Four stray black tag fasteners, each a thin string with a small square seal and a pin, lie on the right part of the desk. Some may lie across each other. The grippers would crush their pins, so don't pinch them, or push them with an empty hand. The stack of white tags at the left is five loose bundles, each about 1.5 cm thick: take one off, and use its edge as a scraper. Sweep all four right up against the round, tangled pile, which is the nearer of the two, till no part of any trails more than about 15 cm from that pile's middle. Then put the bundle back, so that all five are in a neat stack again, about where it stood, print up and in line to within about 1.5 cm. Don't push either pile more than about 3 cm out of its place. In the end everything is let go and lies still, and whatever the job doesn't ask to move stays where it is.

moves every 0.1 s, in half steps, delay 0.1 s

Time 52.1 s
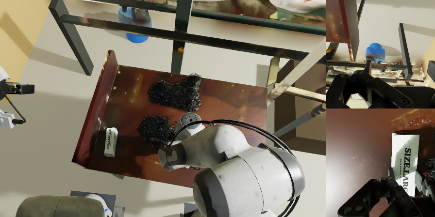C569 R518786312497600493419502558036e537624261 L379684345507587549401502510088e409633197

R484496501494502501490
R489468496494502501490
R473434498494496501490
R457404499496490501490
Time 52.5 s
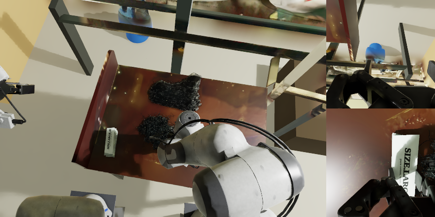C569 R517784313497600491419503558036e537623259 L379684345507587549401502510088e409633197

R433408502498482500490
R415424504498478502490
R404448502497474503490
R424476498495480503490
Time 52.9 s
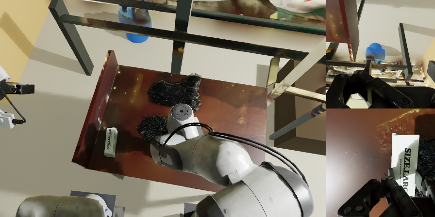C569 R508771315499600492413503549036e537620249 L379684345507587549401502510088e409633197

R421484503495480503490
R417486505495478503490
R406484508492474502490
R422492506492478502490
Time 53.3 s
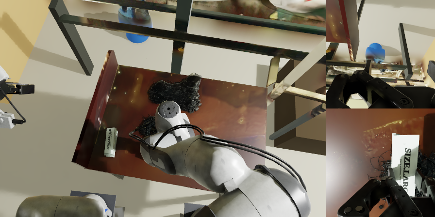C569 R498767316499600493409502541036e535620247 L379684345507587549401502510088e409633197

R418492509492476502490
R417494512492474502490
R406490512492470500490
R420498509492476500490
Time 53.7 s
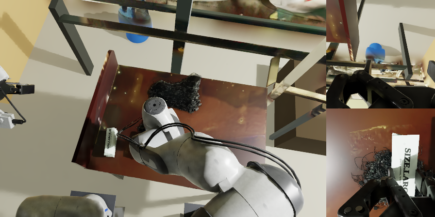C569 R487764318500600493405502530036e534620249 L379684345507587549401502510088e409633197

R416496510492474502490
R414496510492474502490
R408494511492472502490
R420498507492476500490
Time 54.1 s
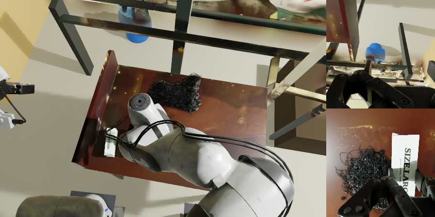C569 R477761320501600493402503519036e531621252 L379684345507587549401502510088e409633197

R426500506492478500490
R433504504492480500490
R438506505492482502490
R444508504492482502490
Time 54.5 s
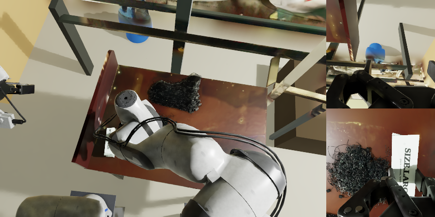C569 R469759322502600493401503511036e529623255 L379684345507587549401502510088e409633197

R451512502492484502490
R457514499492486500490
R457510499492486500490
R453506498492486500490
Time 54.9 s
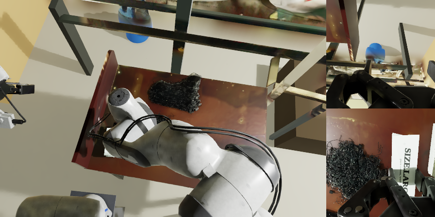C569 R464759323503600493400503506036e528624257 L379684345507587549401502510088e409633197

R460506496492488502490
R468512495492492502490
R478518494492494502490
R482522494492494500490
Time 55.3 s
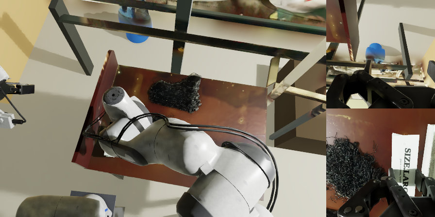C569 R462758323503600493400503503036e527624259 L379684345507587549401502510088e409633197

R500500500500500500490
R500500500
hold
hold
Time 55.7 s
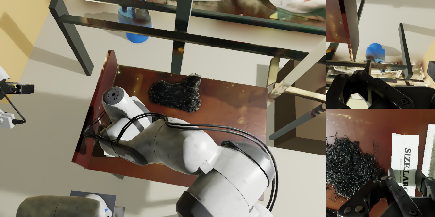C569 R462758324503600493400503503036e527624259 L379684345507587549401502510088e409633197

R499504494
R499506494
R499506494
R499506494
R497506497
R495504497
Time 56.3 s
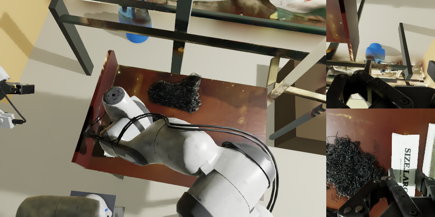C569 R462758323503600493400503503036e527624259 L379684345507587549401502510088e409633197

R496502499
R494502499
R496502499
R496502499
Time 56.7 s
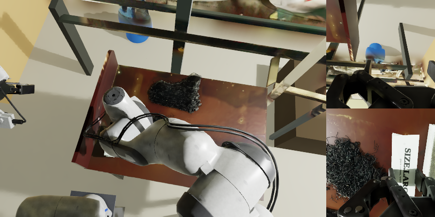C569 R462758323503600493400503503036e527624259 L379684345507587549401502510088e409633197

R496502499
R496502501
hold
hold
hold
R496500501
R496500501
R496500501
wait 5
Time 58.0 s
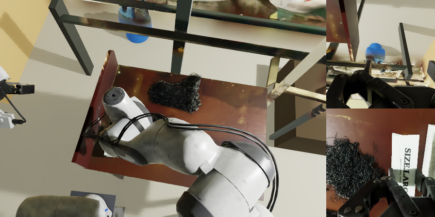C569 R461759323503600493400503503036e527624259 L379684345507587549401502510088e409633197

R485496499
R471494496498498500490
R434488489497498503490
R406484481495496503490
R388492475495496503490
R384500474492496502490
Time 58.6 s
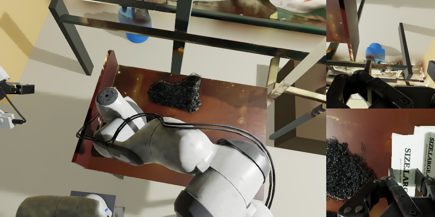C569 R450757322499600493400499502036e524626261 L379684345507587549401502510088e409633197

R414532480491498498490
R445560489493498495490
R475572499494498493490
R493572508499498494490
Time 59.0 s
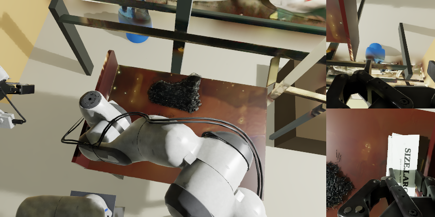C569 R438762317498599489400498501036e520630267 L379684345507587549401502510088e409633197

R499556513
R503542514
R503530514505498495490
R504524511505498495490
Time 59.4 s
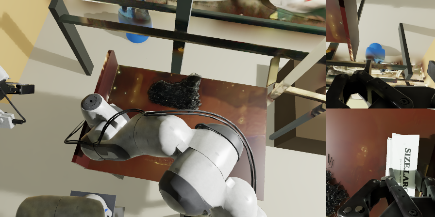C569 R437769318497599487400498501036e517634272 L379684345507587549401502510088e409633197

R504516511505498495490
R504510511505498495490
R506506511505498495490
R506504511505498495490
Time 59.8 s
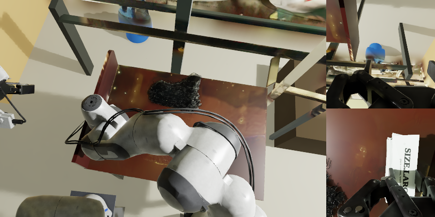C569 R437771318497599487400498501036e516635273 L379684345507587549401502510088e409633197

R508504510505498495490
R508504510505498495490
R508504507505498495490
R505502503
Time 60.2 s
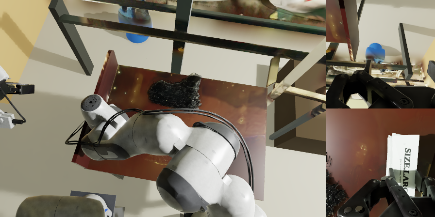C569 R437771319499599489400499501036e516635273 L379684345507587549401502510088e409633197

hold
hold
hold
hold
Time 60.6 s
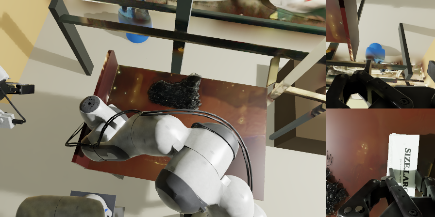C569 R438771319500599490400500501036e515635272 L379684345507587549401502510088e409633197

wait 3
R502500500500500500522
R502500500500500500522
R502500500500500500522
R502500500500500500516
